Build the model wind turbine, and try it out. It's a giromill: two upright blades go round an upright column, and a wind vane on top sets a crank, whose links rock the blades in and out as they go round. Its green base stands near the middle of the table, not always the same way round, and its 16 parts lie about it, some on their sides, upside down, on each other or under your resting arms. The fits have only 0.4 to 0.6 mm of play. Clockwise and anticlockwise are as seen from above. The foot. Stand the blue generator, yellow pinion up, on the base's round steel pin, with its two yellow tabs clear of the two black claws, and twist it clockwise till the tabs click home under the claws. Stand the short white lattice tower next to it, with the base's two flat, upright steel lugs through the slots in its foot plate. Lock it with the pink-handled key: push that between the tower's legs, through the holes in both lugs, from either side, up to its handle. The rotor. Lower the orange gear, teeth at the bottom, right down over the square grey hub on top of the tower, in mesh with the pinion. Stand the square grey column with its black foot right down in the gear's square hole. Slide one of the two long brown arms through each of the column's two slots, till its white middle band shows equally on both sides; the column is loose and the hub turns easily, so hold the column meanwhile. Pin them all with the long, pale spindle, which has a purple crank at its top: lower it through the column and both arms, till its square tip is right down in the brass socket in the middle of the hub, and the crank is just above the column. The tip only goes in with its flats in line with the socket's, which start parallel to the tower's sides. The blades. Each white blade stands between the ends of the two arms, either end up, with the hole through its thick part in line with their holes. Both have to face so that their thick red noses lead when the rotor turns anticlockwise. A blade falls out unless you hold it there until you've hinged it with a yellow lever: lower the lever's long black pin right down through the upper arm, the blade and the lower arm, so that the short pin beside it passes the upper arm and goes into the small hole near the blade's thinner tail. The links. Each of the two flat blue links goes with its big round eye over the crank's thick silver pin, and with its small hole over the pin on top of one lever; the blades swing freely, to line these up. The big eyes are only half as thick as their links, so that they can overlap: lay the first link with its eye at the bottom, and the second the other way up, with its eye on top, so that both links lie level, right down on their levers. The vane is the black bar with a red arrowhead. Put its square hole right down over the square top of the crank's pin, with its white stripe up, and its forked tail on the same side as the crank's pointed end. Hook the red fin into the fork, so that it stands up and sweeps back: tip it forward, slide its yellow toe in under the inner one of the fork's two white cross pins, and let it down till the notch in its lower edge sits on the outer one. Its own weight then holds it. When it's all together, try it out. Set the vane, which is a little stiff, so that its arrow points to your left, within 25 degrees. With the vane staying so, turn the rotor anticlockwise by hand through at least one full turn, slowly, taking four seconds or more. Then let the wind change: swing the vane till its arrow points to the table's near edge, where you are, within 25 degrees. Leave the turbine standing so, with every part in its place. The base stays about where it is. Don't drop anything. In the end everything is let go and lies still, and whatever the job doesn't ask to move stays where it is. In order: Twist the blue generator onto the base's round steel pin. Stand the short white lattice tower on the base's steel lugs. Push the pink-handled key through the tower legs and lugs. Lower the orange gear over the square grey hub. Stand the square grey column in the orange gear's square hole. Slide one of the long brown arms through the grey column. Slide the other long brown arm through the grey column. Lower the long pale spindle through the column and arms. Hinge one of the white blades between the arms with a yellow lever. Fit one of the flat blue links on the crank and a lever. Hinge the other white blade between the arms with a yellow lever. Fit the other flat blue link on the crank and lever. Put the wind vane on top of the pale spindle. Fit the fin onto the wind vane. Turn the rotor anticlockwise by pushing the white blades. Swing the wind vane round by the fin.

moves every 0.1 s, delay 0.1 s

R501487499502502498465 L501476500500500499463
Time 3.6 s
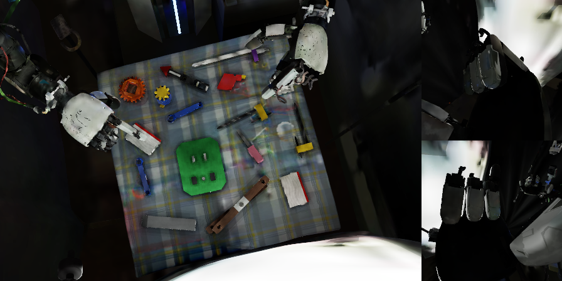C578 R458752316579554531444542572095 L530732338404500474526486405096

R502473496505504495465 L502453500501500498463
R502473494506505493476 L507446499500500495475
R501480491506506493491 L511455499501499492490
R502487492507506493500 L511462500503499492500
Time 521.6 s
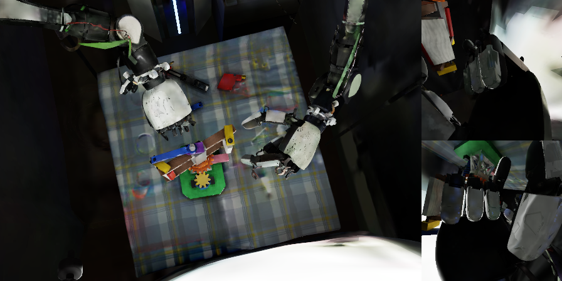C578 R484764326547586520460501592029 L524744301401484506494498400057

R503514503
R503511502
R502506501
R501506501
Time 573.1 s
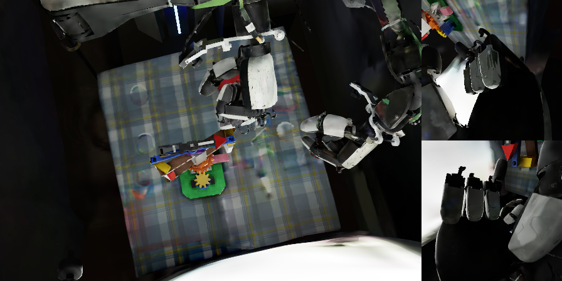C578 R508707314475597494448492585051 L554740305402510485516586452024

R502521521510487489500
R502524521511487489500
R502527522511487489500
R501529521510487489500
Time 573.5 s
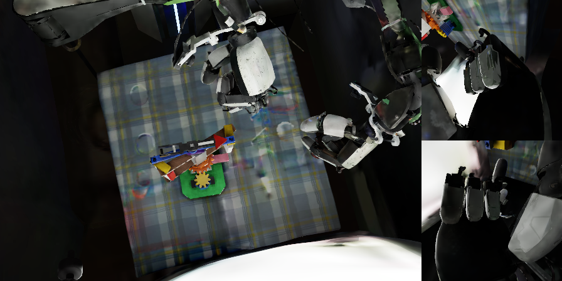C578 R510714323492600505432491573051 L554740305402510485516586452024

R500532521510488489500
R498521513507493493500
R498521511506493494500
R502527514507491492500
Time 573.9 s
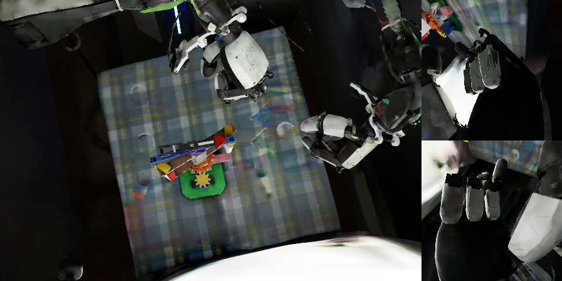C578 R511724329500599514423491563051 L554740305402510485516586452024

R502524513506492493500
R499528513507493494500
R501530514507492493500
R501530514506491493500
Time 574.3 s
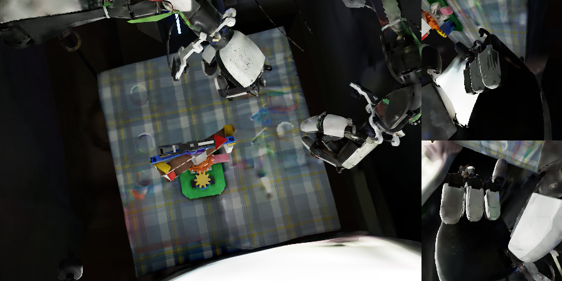C578 R513733334509597524416494554051 L554740305402510485516586452024

R499533513506492494500
R500535512506493494500
R500535511505494495500
R499525507503495497500
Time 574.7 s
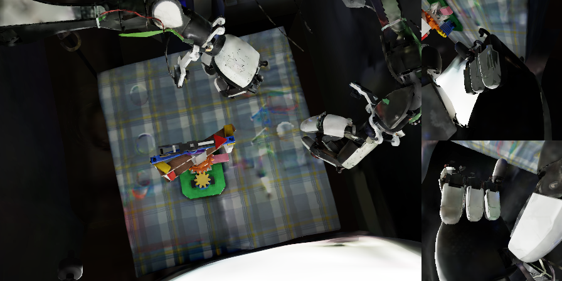C578 R514748341515593534410499543051 L554740305402510485516586452024

R499521504501496498500
R500520502501498498500
R500518500
R499516501501499500500
